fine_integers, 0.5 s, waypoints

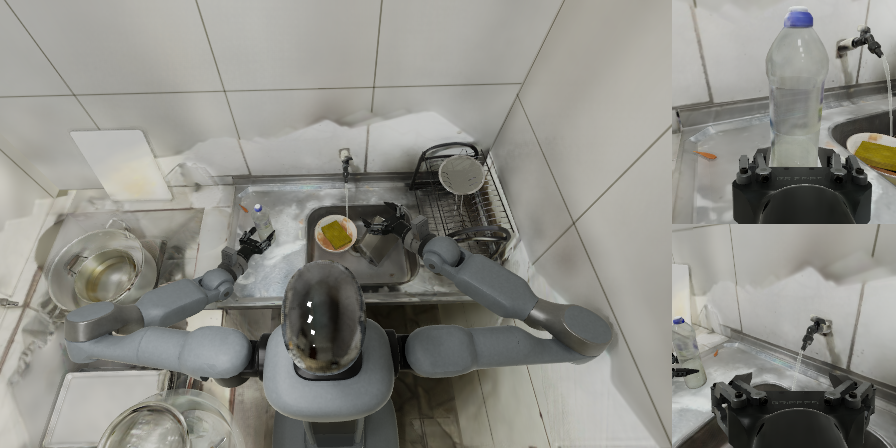R 483 -145 351, 77 54 -34, 58 -82 0, 98. L 526 228 185, 87 -40 -30, -42 -91 0, 61. Camera -193 -18 1344, 53 -1 -85, -3 -100 -1
48322,-14526,35150,-22140,-7035,-15462,9789,52569,22828,18485,22852,-5081,16851,6083

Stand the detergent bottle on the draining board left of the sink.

48311,-14526,35162,-22140,-7042,-15458,9804,50221,23878,19611,22886,-4984,16744,10075
